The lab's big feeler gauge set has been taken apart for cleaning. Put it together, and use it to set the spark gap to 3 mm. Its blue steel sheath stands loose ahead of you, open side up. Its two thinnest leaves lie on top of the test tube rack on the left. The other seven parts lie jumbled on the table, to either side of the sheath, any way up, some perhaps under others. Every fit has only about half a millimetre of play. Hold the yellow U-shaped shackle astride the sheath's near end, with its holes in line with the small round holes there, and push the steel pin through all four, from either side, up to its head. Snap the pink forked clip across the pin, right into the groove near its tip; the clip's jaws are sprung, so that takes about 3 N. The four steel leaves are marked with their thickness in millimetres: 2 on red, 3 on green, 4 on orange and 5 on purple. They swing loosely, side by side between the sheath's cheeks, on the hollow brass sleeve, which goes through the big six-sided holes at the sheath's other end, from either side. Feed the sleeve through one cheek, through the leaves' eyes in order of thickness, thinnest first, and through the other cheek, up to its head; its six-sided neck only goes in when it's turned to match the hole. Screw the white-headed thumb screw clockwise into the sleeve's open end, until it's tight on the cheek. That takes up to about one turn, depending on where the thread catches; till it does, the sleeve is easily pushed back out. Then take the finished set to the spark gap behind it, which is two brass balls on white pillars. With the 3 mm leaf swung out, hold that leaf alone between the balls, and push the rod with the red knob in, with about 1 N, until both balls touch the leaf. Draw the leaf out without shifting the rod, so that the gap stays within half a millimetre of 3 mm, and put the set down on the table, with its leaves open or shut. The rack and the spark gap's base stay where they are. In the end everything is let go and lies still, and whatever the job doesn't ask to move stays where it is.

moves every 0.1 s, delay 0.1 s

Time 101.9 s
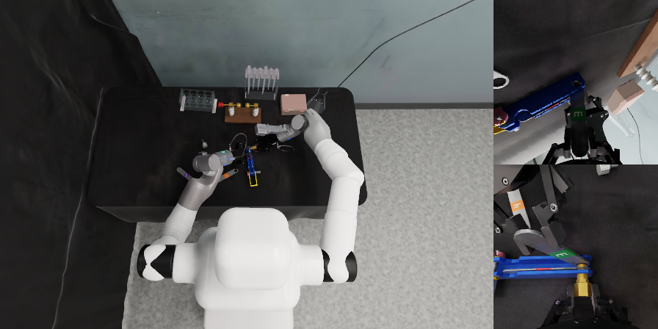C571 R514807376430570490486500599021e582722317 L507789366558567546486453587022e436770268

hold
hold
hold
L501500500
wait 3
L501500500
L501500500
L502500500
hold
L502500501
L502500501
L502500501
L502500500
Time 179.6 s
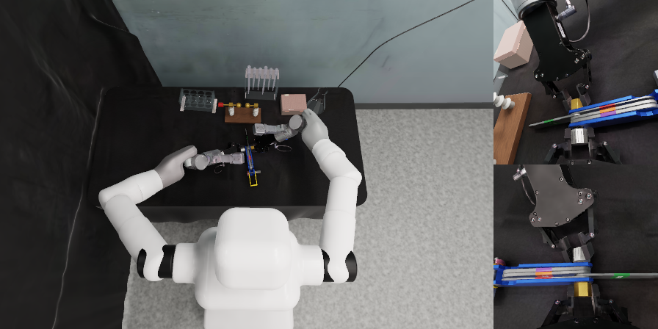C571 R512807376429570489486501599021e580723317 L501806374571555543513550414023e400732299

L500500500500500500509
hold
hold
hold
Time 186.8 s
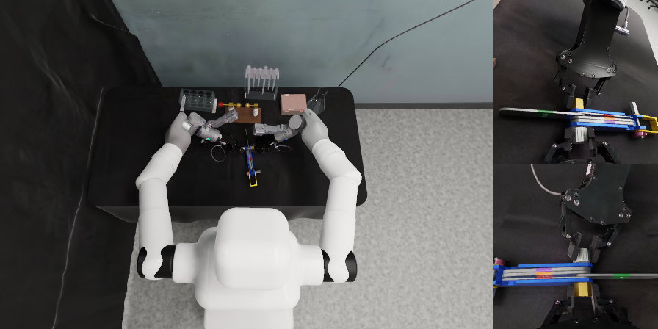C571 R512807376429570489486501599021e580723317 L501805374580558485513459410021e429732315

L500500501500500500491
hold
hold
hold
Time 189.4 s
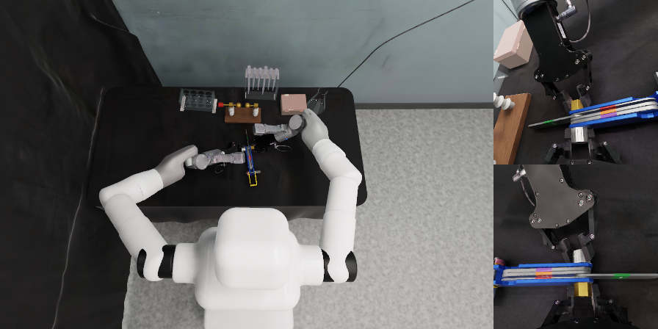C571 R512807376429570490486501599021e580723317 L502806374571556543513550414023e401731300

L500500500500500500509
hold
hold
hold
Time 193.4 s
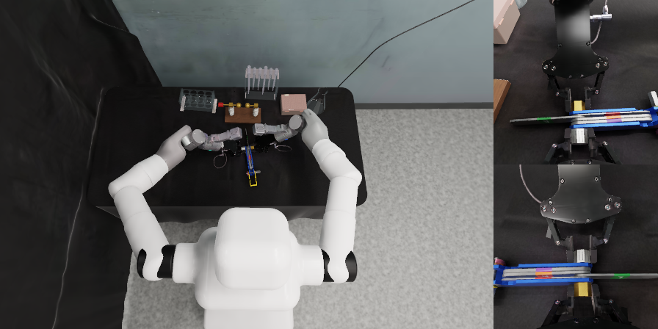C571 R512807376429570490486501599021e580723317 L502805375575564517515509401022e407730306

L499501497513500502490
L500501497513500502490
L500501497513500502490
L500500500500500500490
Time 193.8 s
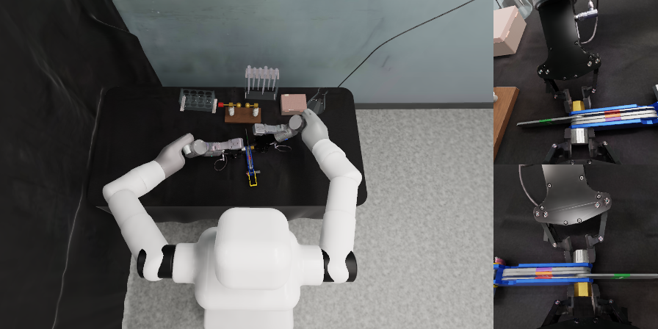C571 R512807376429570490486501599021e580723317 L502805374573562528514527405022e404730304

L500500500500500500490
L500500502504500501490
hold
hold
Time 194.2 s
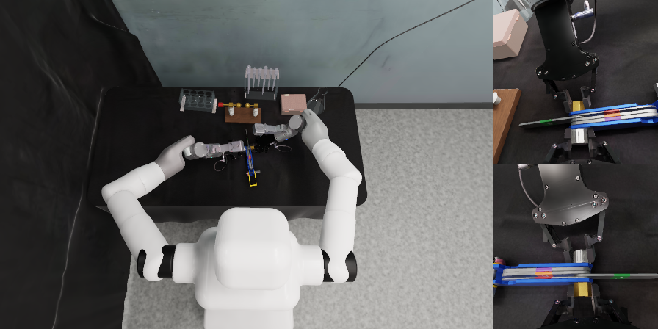C571 R512807376429570490486501599021e580723317 L502805374573561530514529405021e403730303

hold
R500500500500500500514 L499500500500500500514
R500500500500500500510 L499500500500500500512
R501499500500500500508 L499499500500500500508
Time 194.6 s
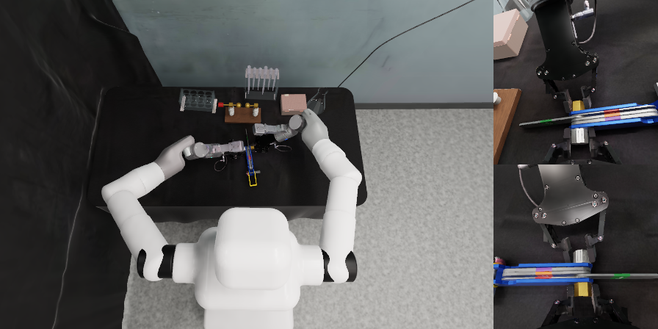C571 R512807376429570490486501599026e580723317 L502805374573561530514529405027e403730303

R502498500 L499498499
R502499501
R502500502
R502500502
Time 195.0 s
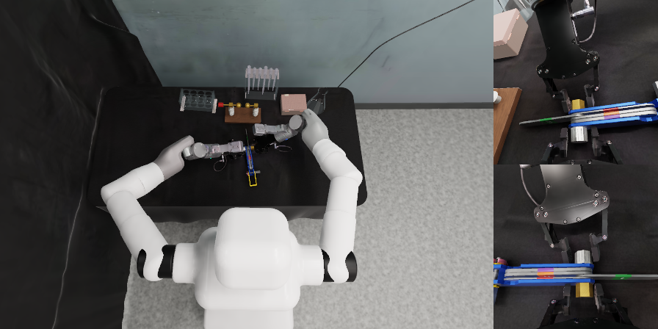C571 R512807376429570489486501599030e580723317 L501805374573561530514529405031e402730302

hold
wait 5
R504490500 L495492498
R509481501 L490483496
R509477501500508497500 L486479501500498500474
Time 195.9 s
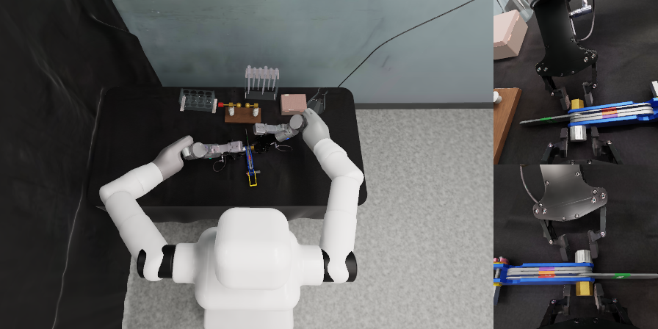C571 R513805376429570489486501599030e582721317 L500803373573562530514529405031e401729302

R505479499499515494500 L485479505499497499474
R501482494498514495510 L481478512498496498483
R498487494498513496510 L478477518498495498500
R498492495499510496507 L481481517499496499500
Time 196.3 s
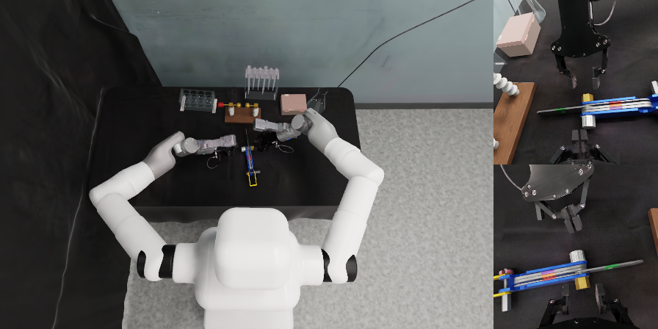C571 R514798376433574501505503600036e593712314 L493794376573561531519526405002e396725300

R497493496500509497500 L480484519498495499500
R498494497500512497500 L478485523497493498500
R498494496499512497500 L477485526498492498500
R497495495499511498500 L478490527497492498500
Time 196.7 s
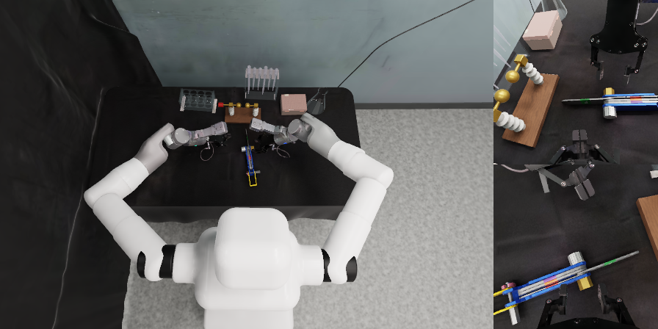C571 R514796374439578512524504597040e598708312 L484787385571560536528522407001e395722299

R497496496500512498500 L478494529496491497500
R498497496499512498500 L479496529497491497500
R497497495499511498500 L481498530497492497500
R498499496500512498500 L482500532496491496500
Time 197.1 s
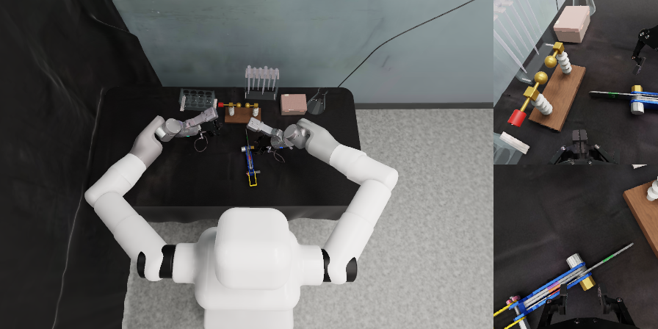C571 R513794373445581522541504591040e601708310 L476785397569560541540515410001e397722301

R498499495500512498500e507511494 L484500531496491496500
R498500494500512498500e506513494 L486503531496491496500
R496499494500512499500 L488504534496490496500
R497500494500511499500 L490505533496490496500
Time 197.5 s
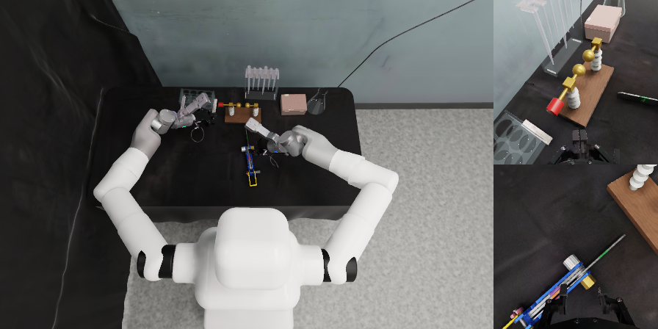C571 R512794372452582532557502582040e603712308 L469786410567558546553507415001e403724306

R497500494500514500500 L494507532496491496500
R497501494500516500500 L498508530496492496500
R497501493500510500500 L502505519498495497500
R496500494501511500500 L502501508
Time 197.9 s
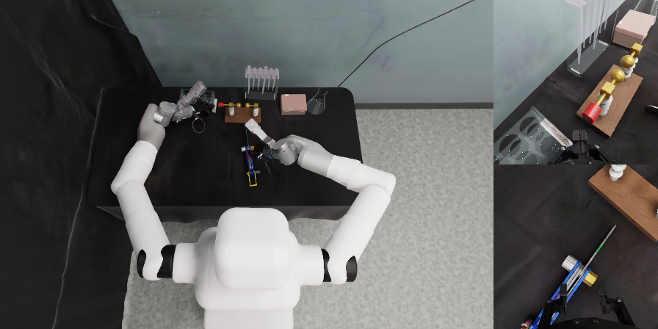C571 R511794371459582540571501570040e603716307 L468788420565557550561500421001e412725311

R496500495502516500500
R493502491502517501500
R493502491502517501500
R494504491502517501500
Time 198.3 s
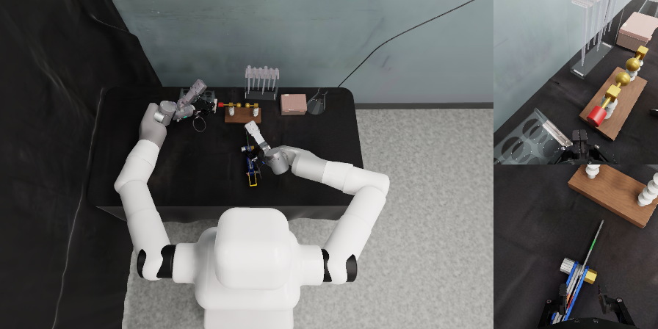C571 R511794370471580552586499551040e601721307 L468788421565557551562500422001e414726312

R493504492503517501500
R494506491503517502500e485525500
R493507491504516503500e483525499
R495510492502511502500
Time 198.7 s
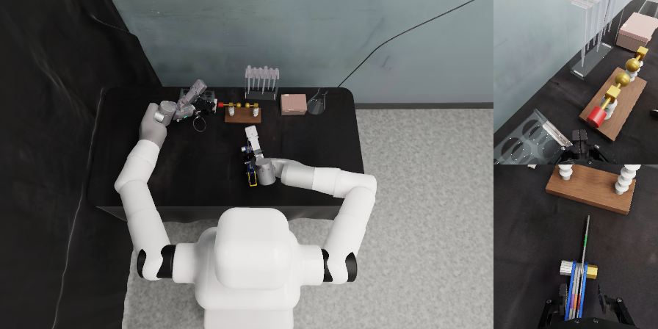C571 R509796368484577562597499526040e596728308 L468788421565557551562500422001e414726312

R496510494501504501500
R500509499501503500500
R501509499501504500500
R500508498501504500500
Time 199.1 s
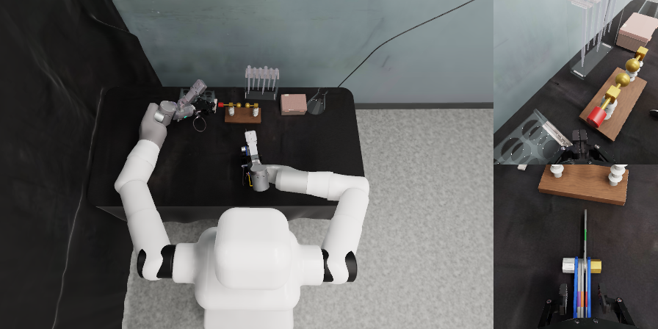C571 R508799366488575565598500518040e592733308 L468788421565557551562500422001e414726312

R500508498e494499504
R500505499e496496504
hold
hold
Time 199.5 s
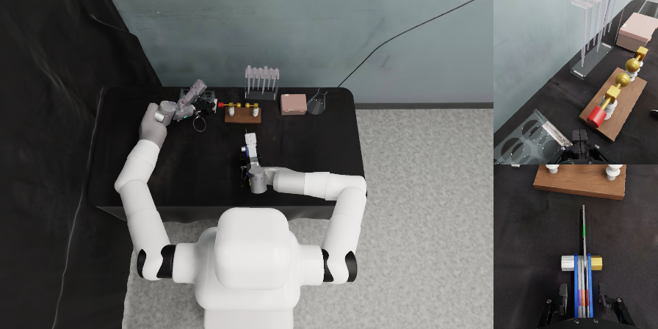C571 R508802366490575566599500515040e590733309 L468788421565557551562500422001e414726312

hold
R500505500
R500509500
R501510499
R501508499500501500500
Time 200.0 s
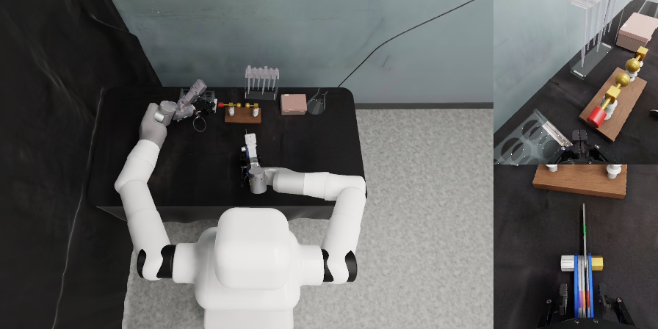C571 R508804366490575566599500515040e590734309 L468788421565557551562500422001e414726312

R500507499
R500508499
R500508499e497497503
R501506500e498495504
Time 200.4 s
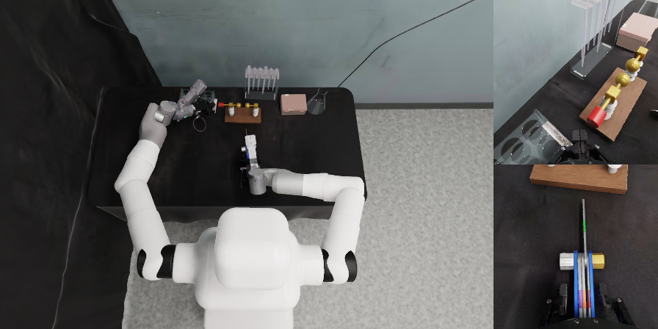C571 R508807366490575566599500514040e589735308 L468788421565557551562500422001e414726312

R500502501
R500502501
R500501500500500500461
R501501499500500500461
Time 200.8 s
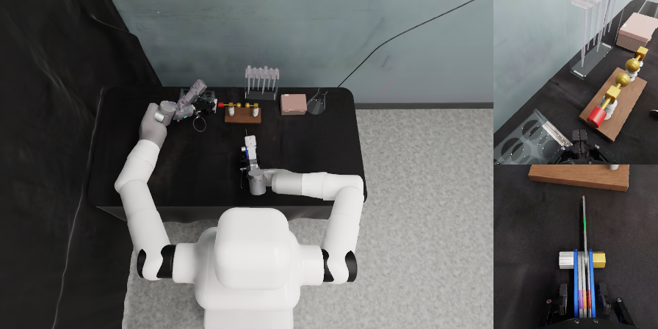C571 R508808366490574566599500514034e589734309 L468788421565557551562500422001e414726312

R501500499500500500473
R500500499500500500478
R500500499500500500478
R500500499500500500478
R500500499
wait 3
R500488501
R499476502
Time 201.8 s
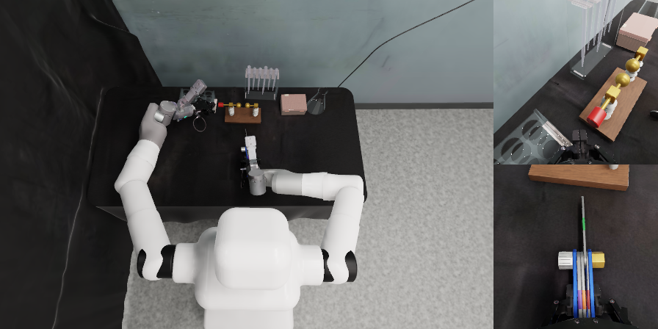C571 R508808365491575566599500514024e588734310 L468788421565557551562500422001e414726312

R491465513501504500490
R484459524502508501490
R477456529503509501490
R476454531503510501490
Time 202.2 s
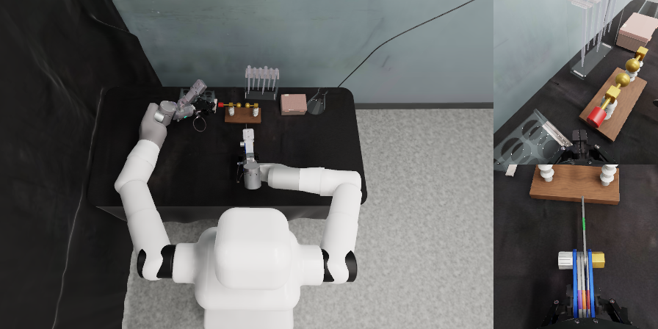C571 R504795370498576565600499504024e583729313 L468788421565557551562500422001e414726312

R483469524502506501490e475477515
R491484517e488477511
R499492514
R499492512
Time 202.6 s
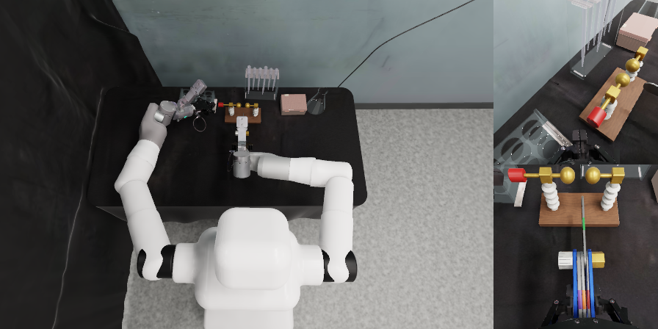C571 R501788377501575566600499499024e576724318 L468788421565557551562500422001e414726312

R497493510
R497493511501501501490e493482506
R497493510e493478507
R498491509
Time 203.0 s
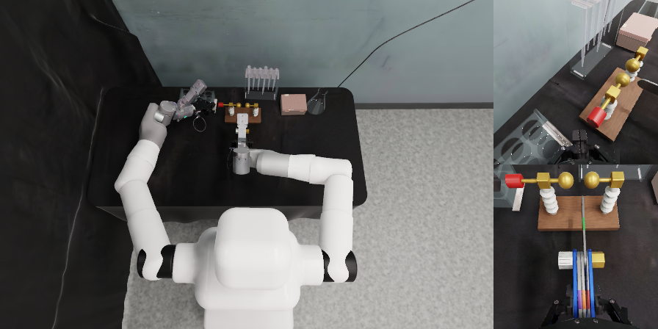C571 R500788379501576565600500498024e575721319 L468788421565557551562500422001e414726312

R499494505
R498495504
R498495504
R498495503
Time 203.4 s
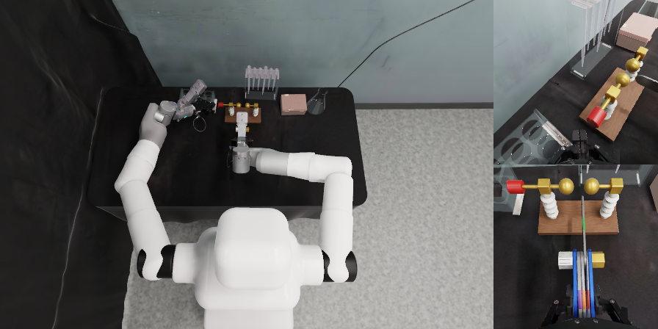C571 R500787380502575566600500498024e574718319 L468788421565557551562500422001e414726312

R499497502
R499498501
hold
hold
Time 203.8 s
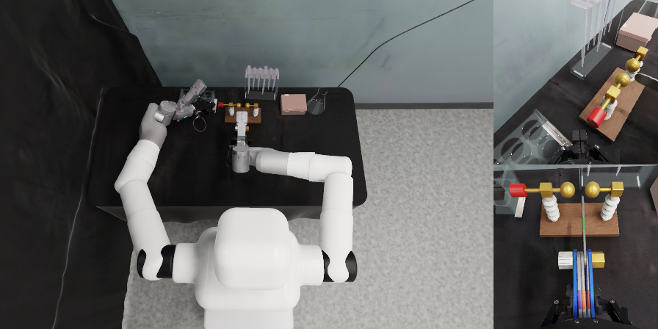C571 R500786381501575567600500498024e574718319 L468788421565557551562500422001e414726312

hold
hold
hold
hold
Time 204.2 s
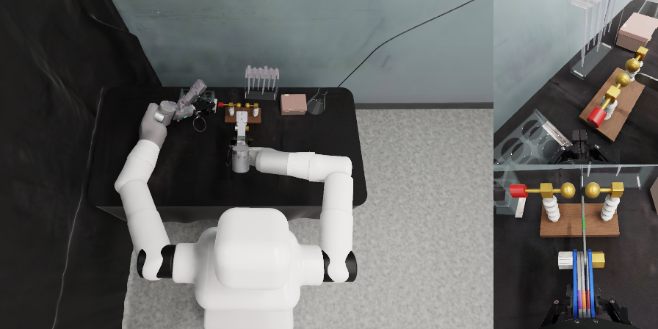C571 R500786381501575567600500498024e574718320 L468788421565557551562500422001e414726312

hold
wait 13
R500500504 L501500500
R501500508 L502500500
R501500509 L502500499
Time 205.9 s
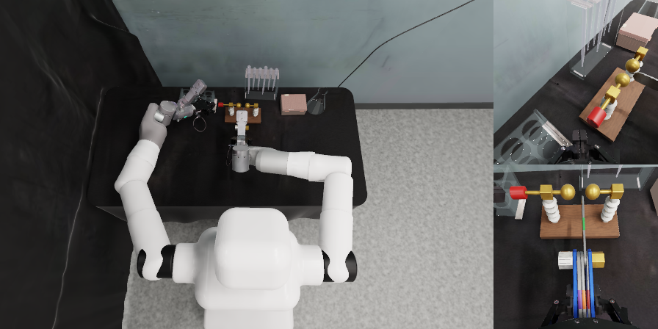C571 R500786382501574567600500498024e574717320 L468788421565557551562500422001e414726312

R501500509e496489503 L503500499
R501500507e496488503 L502501499
R503499508 L501501500500499501500
R503501506 L502501500
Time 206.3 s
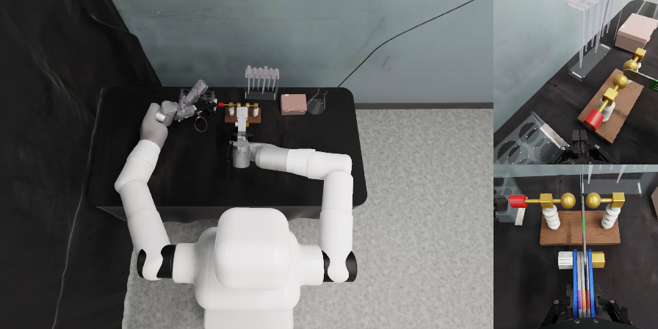C571 R500785386501574567600500498024e573715320 L470788421564557551562500422001e414726312

R503502504 L502500499
R501502501 L501500499
R501502500 L501501500
R501502499 L501501500
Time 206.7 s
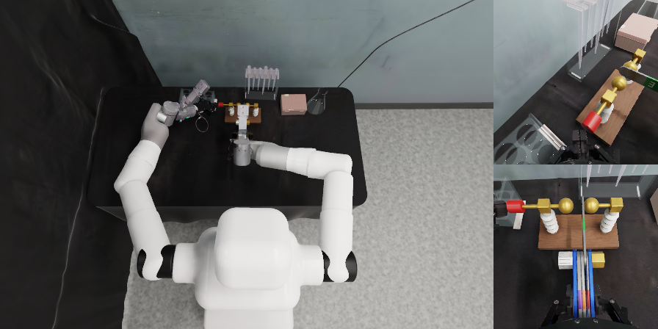C571 R501785387501574567600500498024e573714320 L471788421564557551562500422001e414726312

R501502499e498494501 L502500500
R501502499e498494501 L503500500
L504500500
L504500500
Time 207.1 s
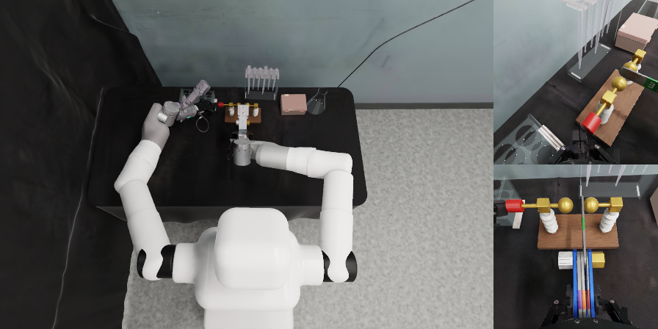C571 R501786387501574567600500498024e573713321 L471788421564557551563500422001e414726312

L505500499
L505500499
L505500499
L505500500
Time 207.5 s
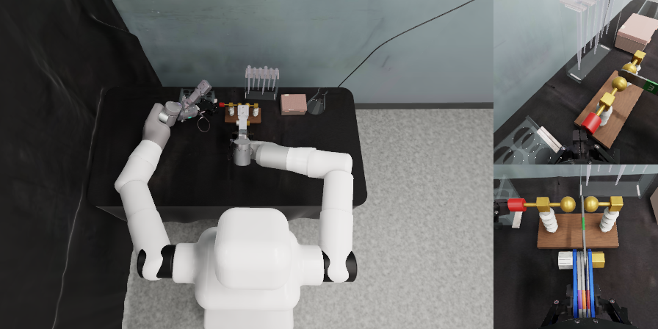C571 R501786387501575567600500498024e573713321 L472788421564557552563500422001e414726312

L505500500
L504500500
hold
hold
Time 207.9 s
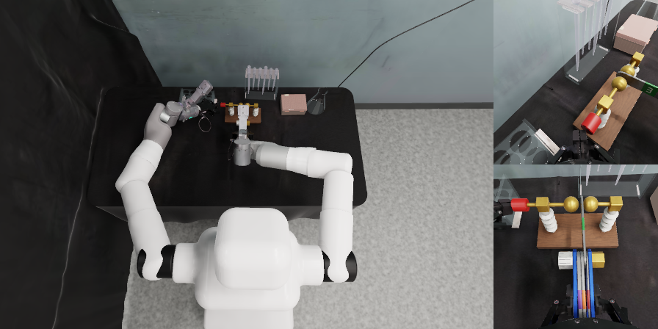C571 R501786387501575567600500498024e573713321 L474788421564557551563500422001e415726313

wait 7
L501500500
L501500500
L501500499
L501500499
hold
L500500500
L500500500500500500505
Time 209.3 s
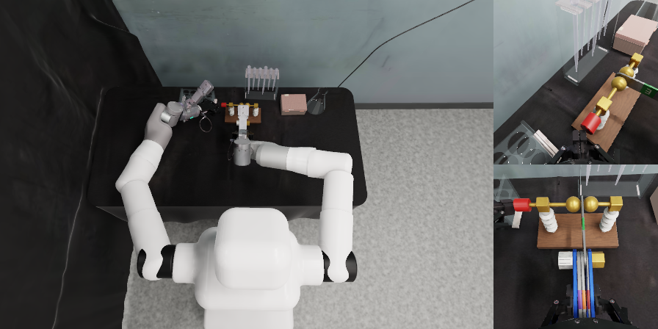C571 R501786387501575567600500498024e573713321 L474788421564557551562500422001e415726313

L501500500
hold
hold
hold
L502500500
L502500500
L502500500
L500500500
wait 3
L496500500
L492500500
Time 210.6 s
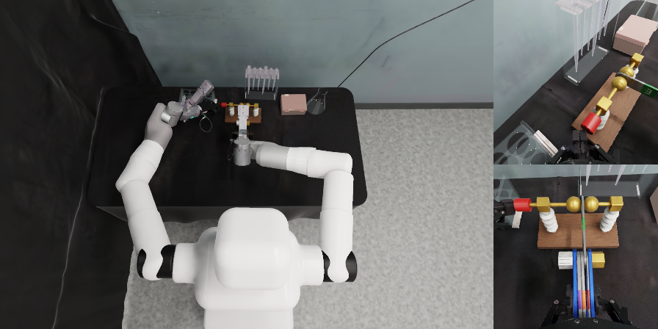C571 R501786387501575567600500498024e573713321 L475788421564557551562500422001e415726313

R500500498 L489500501
R500500496 L487500501
R501500495 L487500501
R502500495 L487500501
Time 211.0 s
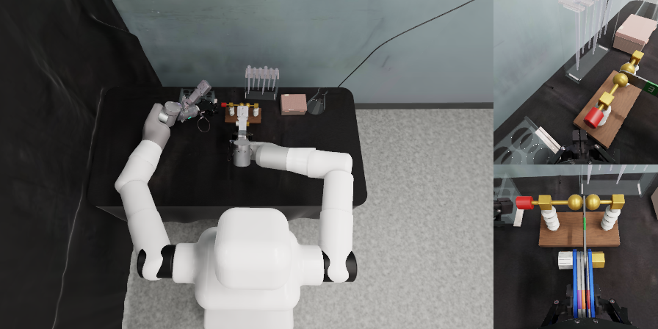C571 R500786385501575567600500498024e573713321 L472788420565557551562500422001e414726312

R502500495 L490500502
R502500496 L493500502
R502500494 L496500501
R502500492 L497500501
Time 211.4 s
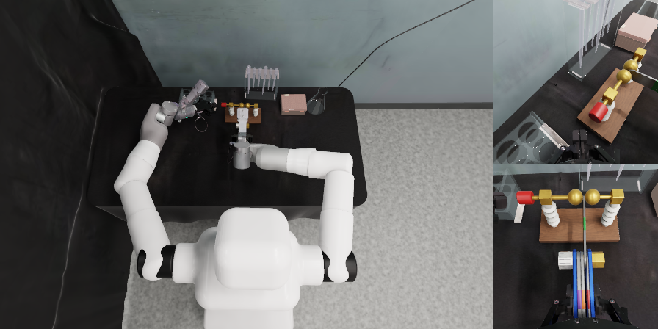C571 R500786383501575567600500498024e573713321 L470788421564557551562500422001e414726312

R502500494 L497500501
R502501495e499494501 L498500500
R503501495e499493501
R501499494
